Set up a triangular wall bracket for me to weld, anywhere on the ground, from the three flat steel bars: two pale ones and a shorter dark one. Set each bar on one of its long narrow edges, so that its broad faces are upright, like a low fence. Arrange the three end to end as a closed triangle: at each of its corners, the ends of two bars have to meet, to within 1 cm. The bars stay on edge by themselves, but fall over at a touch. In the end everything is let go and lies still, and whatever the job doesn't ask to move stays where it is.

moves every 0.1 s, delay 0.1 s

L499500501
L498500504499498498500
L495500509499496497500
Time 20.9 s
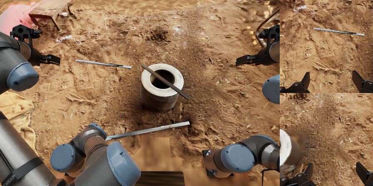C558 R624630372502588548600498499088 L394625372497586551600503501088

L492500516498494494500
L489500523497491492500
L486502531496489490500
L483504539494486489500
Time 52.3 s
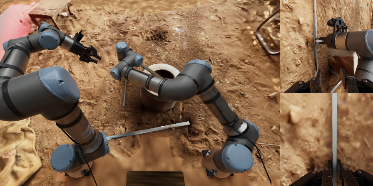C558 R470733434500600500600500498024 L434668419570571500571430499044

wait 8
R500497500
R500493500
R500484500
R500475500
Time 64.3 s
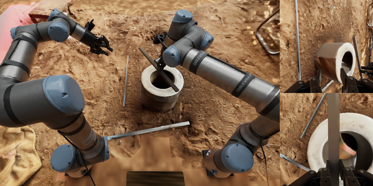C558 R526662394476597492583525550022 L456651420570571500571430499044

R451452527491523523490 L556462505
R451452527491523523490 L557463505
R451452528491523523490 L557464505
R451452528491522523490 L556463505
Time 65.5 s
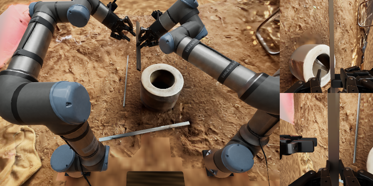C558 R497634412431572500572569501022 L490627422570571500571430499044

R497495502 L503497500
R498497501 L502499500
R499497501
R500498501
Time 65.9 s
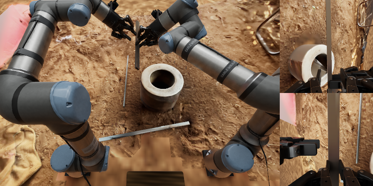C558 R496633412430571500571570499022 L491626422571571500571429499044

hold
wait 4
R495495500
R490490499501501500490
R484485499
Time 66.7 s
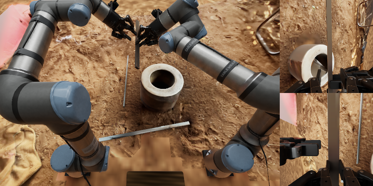C558 R495632413429570500570571500022 L491626422571571499571429499044

R480482498
R483485499
R486488499
R491493499
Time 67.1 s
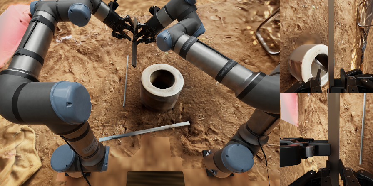C558 R492628413429570502570571500022 L491626422571571499571429499044

R495496499
R497498499
R498500499
hold
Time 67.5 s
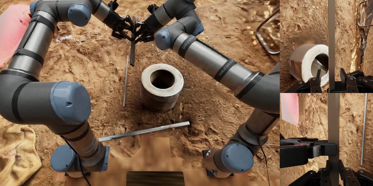C558 R490627413429570502570571500022 L491626422571571499571429499044

hold
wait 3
L500499500500500500460
L500499500500500500460
L500499500500500500460
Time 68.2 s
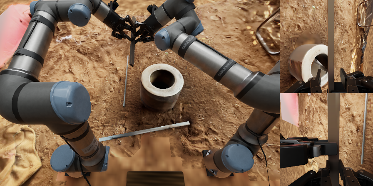C558 R490627412429571502571571499022 L491626422571571499571429499044

hold
L500500500499500500463
L500500500499500500478
L501500500500500500489
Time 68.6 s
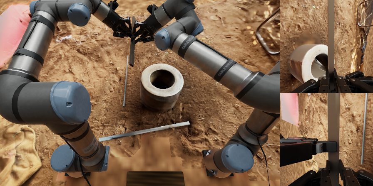C558 R490627412429571502571571499022 L491626422570571499571430499011

L501500500500500500489
L501500500500500500489
hold
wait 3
R501500500500500500522
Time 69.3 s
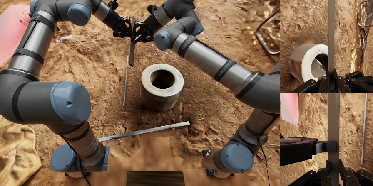C558 R490627412429571502571571499022 L491626422570571499571430499011

R500500500500500500523
R500500500500500500522
R500500500500500500522
R500500500500500500519
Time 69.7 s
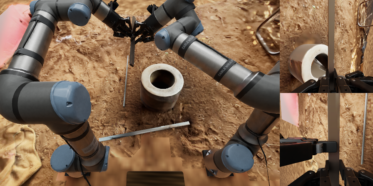C558 R490627412429571502571571499025 L491626422570571499571430499011

hold
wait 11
L498502502
L495507508502502501490
L490515516505505504490
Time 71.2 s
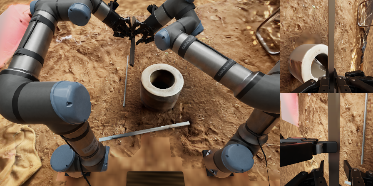C558 R490627412429571502571571499044 L491626422570571499571430499011

L484525526509509506490
L477536537512513510490
L470547547515517512490
L462558556517520515490
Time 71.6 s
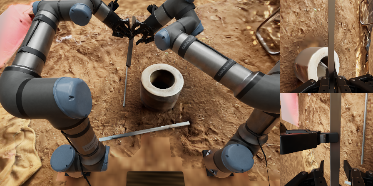C558 R490627412429571502571571499044 L488632427567574499573433490011

L455568563519524517490
L449576568520527519490
L443584572521531521490
L438590574520534522490
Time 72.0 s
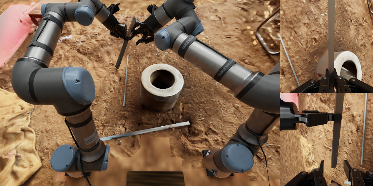C558 R490627412429571502571571499044 L479647442557582500577446466011

L451571556515527517490
L448575556514528518490
L445579556513530519490
L438588559513534521490
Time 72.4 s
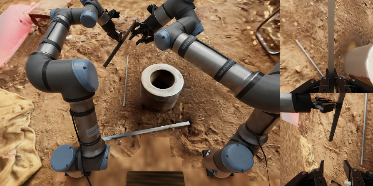C558 R490627412429571502571571499044 L468664456545589500573463442011

L432595561512537522490
L446574546509529517490
L445575544508529517490
L445575541506530517490
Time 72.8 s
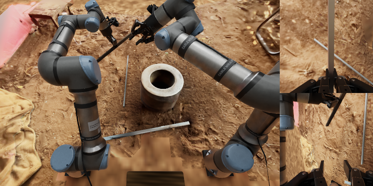C558 R490627412429571502571571499044 L453686472529596500556483419011

L442579540506531518490
L441581539504532518490
L443578535503531517490
L448571530502528516490
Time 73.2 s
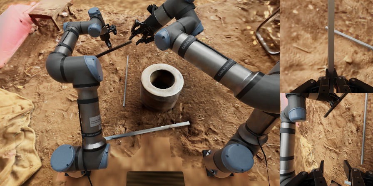C558 R490627412429571502571571499044 L441702481517599501539494408011

L454561524501524514490
L463549518500520511490
L473535513500514508490
L482523508499509505490
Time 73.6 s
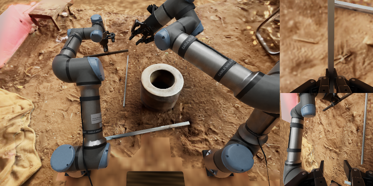C558 R490627412429571502571571499044 L429720489504600500515500401011

L489513504500505503490
L494507502500503502490
L497504501
L498502500
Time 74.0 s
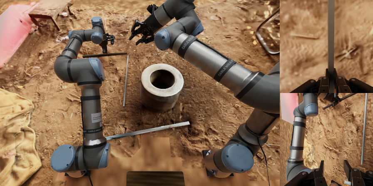C558 R490627412429571502571571499044 L426724491501600500510500400011

L499502499
L499502499
hold
hold
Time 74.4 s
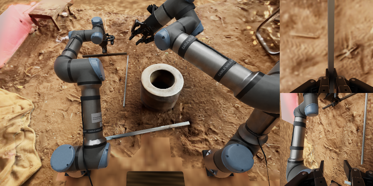C558 R490627412429571502571571499044 L425724491500600500509500400011

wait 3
L501500500
L501501499
L502501498
L502501498
L501500499500499500490
L501498500500498500490
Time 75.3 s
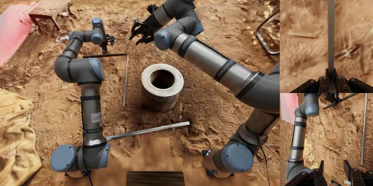C558 R490627412429571502571571499044 L425725490500600500509500400011

L501498501
L501499501
L501500501
L501501500
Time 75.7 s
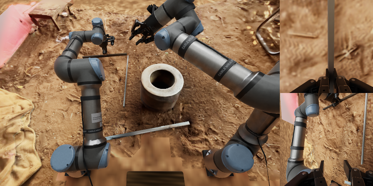C558 R490627412429571502571571499044 L426725490500600500511500401011

L501502500
L501503500
L501504500
L500505500
L500505500
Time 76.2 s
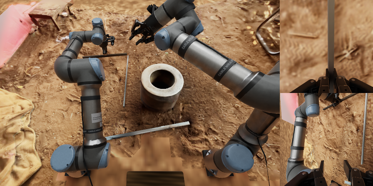C558 R490627412429571502571571499044 L426726490500600500511500401011

L500506500
L500506500
L500506500
L500506500
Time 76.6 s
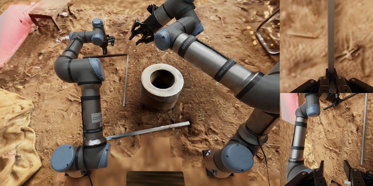C558 R490627412429571502571571499044 L426727490500600500511500401011

L500506500
L500505500
L500505500
L500505500
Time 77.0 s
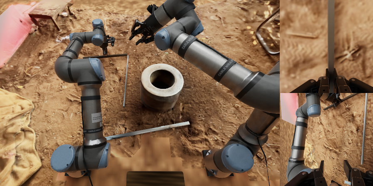C558 R490627412429571502571571499044 L426728490500600500511500401011

L500506500
L500506500
L500506500
L500506500
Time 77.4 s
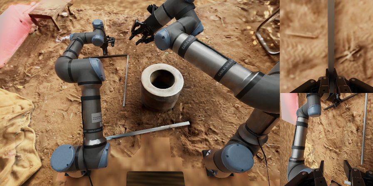C558 R490627412429571502571571499044 L426729490500600500511500401011

L500506500
L500505500
L500505500
L500505500
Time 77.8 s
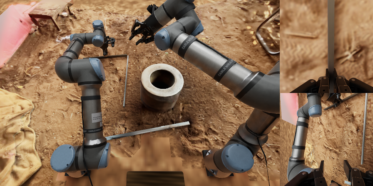C558 R490627412429571502571571499044 L426730490500600500511500401011

L500506500
L500506499
L500505499
L500505499
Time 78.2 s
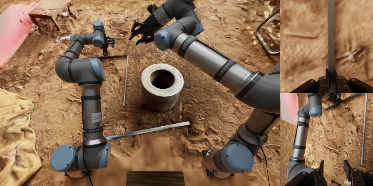C558 R490627412429571502571571499044 L426731490500600500511500401011

L500504500
L500504500
L500504500
L500504500
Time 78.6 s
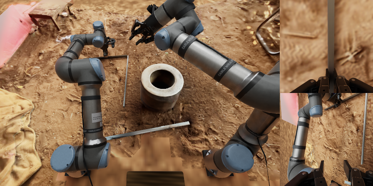C558 R490627412429571502571571499044 L426731490500600500511500401011

L500504500
L500504500
L500504500
L500504500
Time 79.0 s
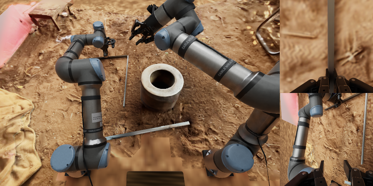C558 R490627412429571502571571499044 L426732490500600500511500401011

L500503500
L500502500
L500502500
L500503499
L500503499
L500500500
hold
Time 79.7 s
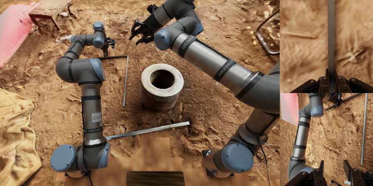C558 R490627412429571502571571499044 L426733490500600500511500401011

L500499500
hold
hold
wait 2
L500499500500500500523
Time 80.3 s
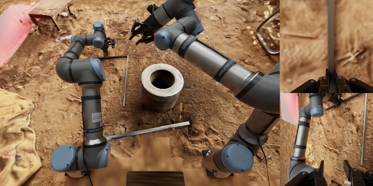C558 R490627412429571502571571499044 L426733490500600500511500401011

L500499500500500500523
L500499500500500500523
L500499500500500500523
L500499500500500500522
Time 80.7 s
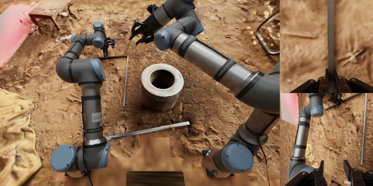C558 R490627412429571502571571499044 L426733490500600500511500401012

L500499500501500500505
hold
hold
hold
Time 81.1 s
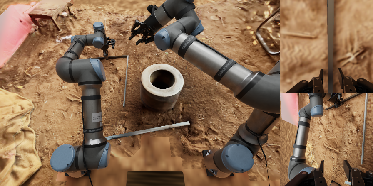C558 R490627412429571502571571499044 L426733490500600500511500401034

L500498500
hold
hold
hold
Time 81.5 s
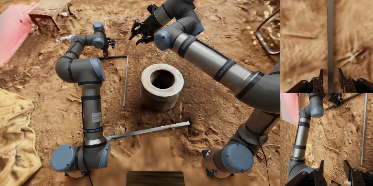C558 R490627412429571502571571499044 L426733490500600501511501401034

L500493500499500500510
L500485500499500500510
L500468500499500500510
L500452501500500500510
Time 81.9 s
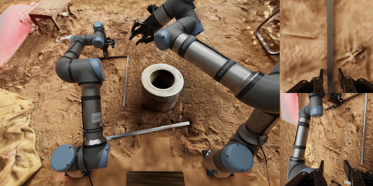C558 R490627412429571502571571499044 L426731490500600500511500401036

L500458501500500500507
L500468500
L500481500
L500490500
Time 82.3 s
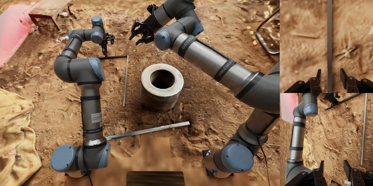C558 R490627412429571502571571499044 L426722490500600500511500401044

L500495500
L500498500
hold
hold
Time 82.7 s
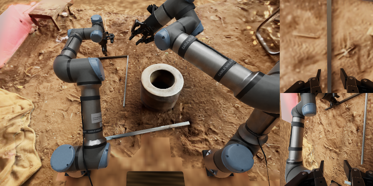C558 R490627412429571502571571499044 L426720490500600500511500401044

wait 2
R499504497500498499500
R494515489502495497500
R488533476505490494500
R481556460509483491500
R477577442513476487500
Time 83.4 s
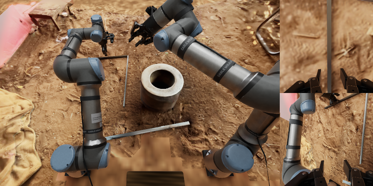C558 R488630410431572500572569503044 L426720490500600500511500401044

R476595424517468485500
R482578436514474487500
R486590425516468486500
R494600413518463484500
